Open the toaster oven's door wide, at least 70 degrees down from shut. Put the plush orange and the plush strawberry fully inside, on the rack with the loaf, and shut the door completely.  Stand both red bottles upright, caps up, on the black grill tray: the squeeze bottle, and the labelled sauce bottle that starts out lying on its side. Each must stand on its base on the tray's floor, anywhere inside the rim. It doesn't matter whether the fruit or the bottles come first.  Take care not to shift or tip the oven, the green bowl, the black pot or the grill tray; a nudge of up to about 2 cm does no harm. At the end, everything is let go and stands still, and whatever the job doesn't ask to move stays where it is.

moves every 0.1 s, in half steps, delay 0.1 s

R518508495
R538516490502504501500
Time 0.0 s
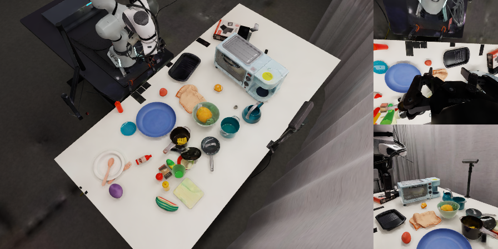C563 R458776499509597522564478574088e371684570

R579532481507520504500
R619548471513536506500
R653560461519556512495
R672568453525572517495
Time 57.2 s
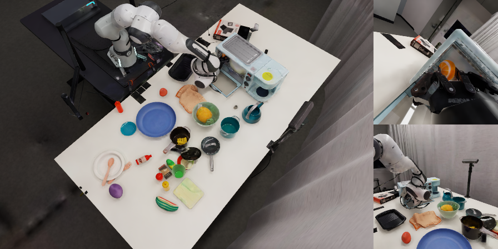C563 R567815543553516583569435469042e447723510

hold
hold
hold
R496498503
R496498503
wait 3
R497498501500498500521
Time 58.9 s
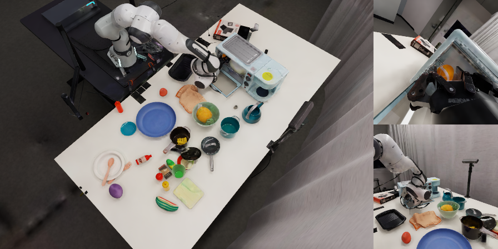C563 R566815542553516584569435469062e446723510

R454498457
R437496447
R424496441
R411496432498500504500
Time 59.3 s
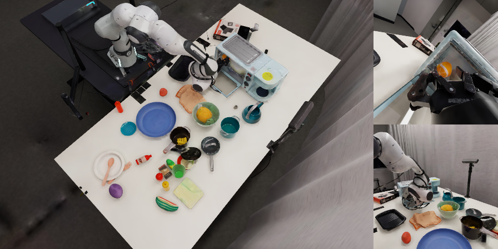C563 R563815537553516583569435469062e445722509

R404496428
R387494418491504518500
R375494410486506529500
R358496403478510545500
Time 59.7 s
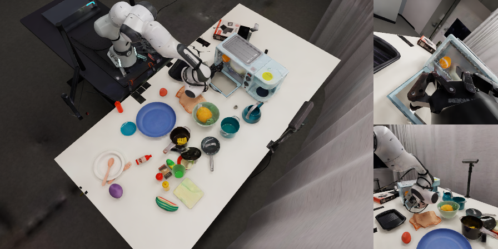C563 R551815522553520582572438469062e438717507

R345494404473512556500
R333500409468514565500
R328508415465516567500
R322520426462520568505
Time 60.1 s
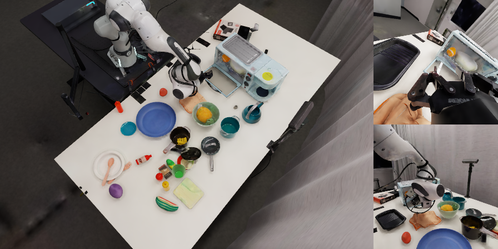C563 R534815507550539577583452470062e431707510

R320530436462522568505
R315538445462526568506
R315542451463528566500
R315542456466528561505
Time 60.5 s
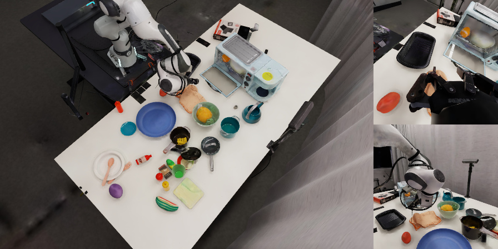C563 R506817491538570561592480466069e421694521

R313540459469526554500
R317534459478520536505
R320530458487514522500
R342520463492508512500
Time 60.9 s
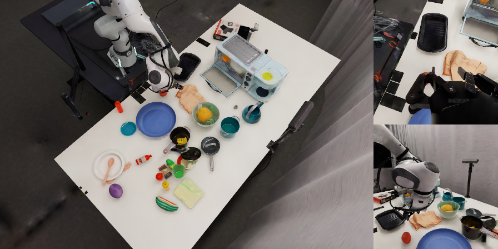C563 R480821483525584548589499455074e413688528

R361514465495504506500
R401514480
R431516495496494498500
R463526515498492499500
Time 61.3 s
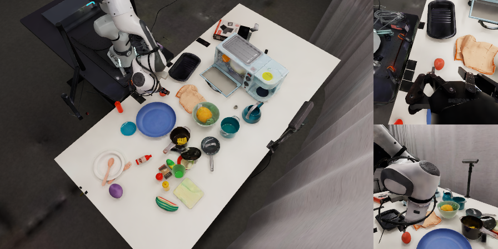C563 R462822476525586544586501450075e408686529

R481534524498490499500
R489532523498492499500
R494528517496492500500
R496524512496492500500
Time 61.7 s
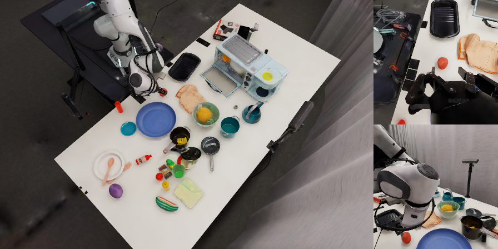C563 R459824477525586545587501450075e407686529

R498522508496492498500
R496520507496492498500
R496520507496494498500
R497518505496494498500
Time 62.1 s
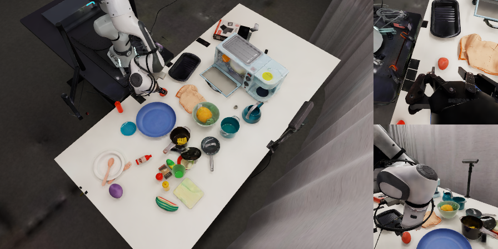C563 R459825478524586545587501451075e407686529

R496514503
R496510498
R497504496
R497502496
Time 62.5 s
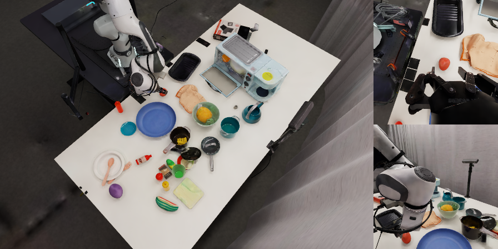C563 R458827479523587544589500453075e408686529

R502498496
R503498499
R504498500
R504498500
R503498499
R504498497
R504498497
R504498497
R504498497
R506514505
R512530512
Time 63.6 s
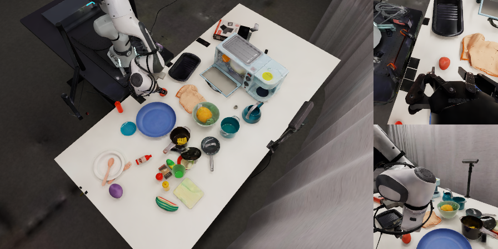C563 R458827478524587544588500453075e408687529

R515554523
R519572534
R516576539
R512572539
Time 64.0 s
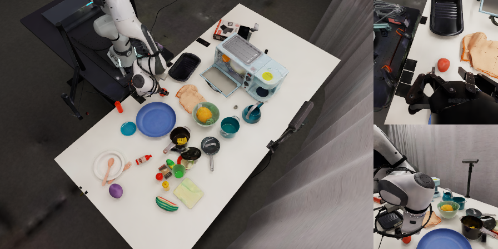C563 R461833481525586544588499452075e410688526

R507556530
R504542524
R501524516
R498514513
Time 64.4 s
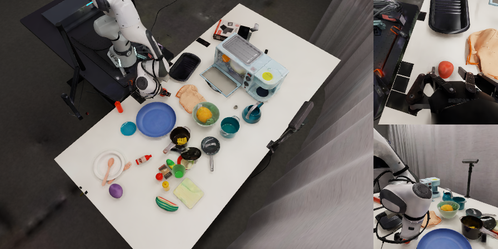C563 R463841484524586545588500452075e414691522

R497506510
R496504507
R496504507
R496504507
R496502509
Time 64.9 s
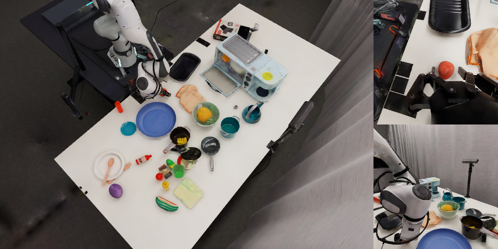C563 R463842485524586545588500453075e415691522

R496502507
R496500505
R497498501
R496496498
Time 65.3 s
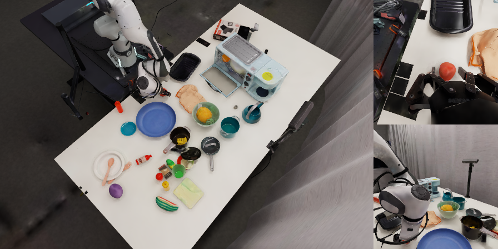C563 R463842486524586544588500453075e415691522

R497496496
R498496499
R500496500
R502496501
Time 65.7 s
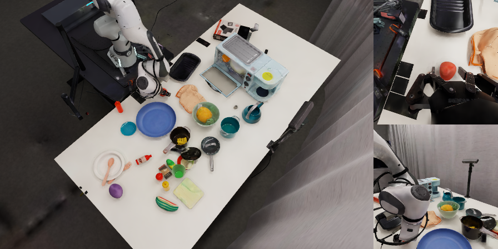C563 R462843486524587544588500453075e415691522

R502496501
R502496501
hold
hold
hold
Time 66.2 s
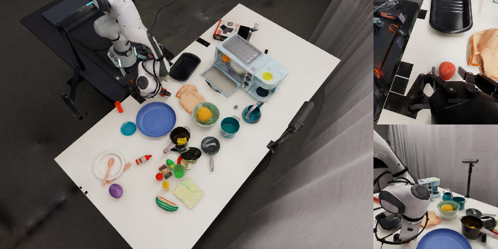C563 R463842485524587544588499453075e415691522

hold
R499500502502502501460
R499498502502502501460
R499498502502500501460
R499498502502500501460
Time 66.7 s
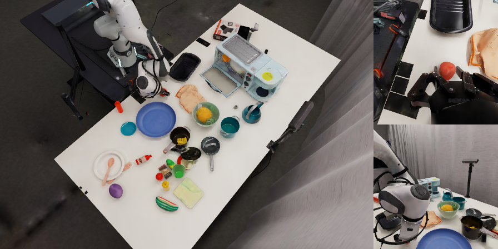C563 R463842485524587544588500453057e415691522

R499498502502500501460
R499498502502500501460
R497484496502500501461
R495472491501500503461
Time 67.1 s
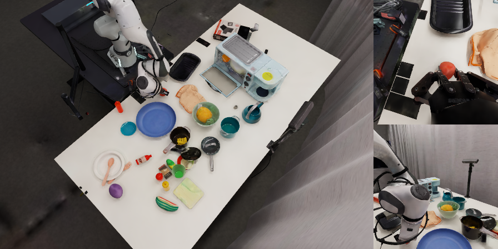C563 R463842486524586544588500453039e415691522

R502458487499500502461
R508448488
R536446500502496496490
R558446513504492493490
